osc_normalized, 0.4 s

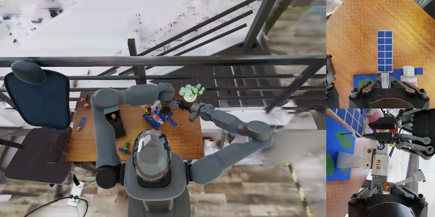R 549 -101 197, 56 76 -33, 16 30 94, 18. L 438 -65 172, -1 0 -100, -65 76 0, 17. Camera -157 -35 1370, 48 -1 -88, -2 -100 0

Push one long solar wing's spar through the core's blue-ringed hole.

[0.000, 0.000, 0.000, 0.000, 0.000, 0.000, 0.64, 0.034, 0.031, -0.009, 0.003, 0.005, 0.031, 1.00]
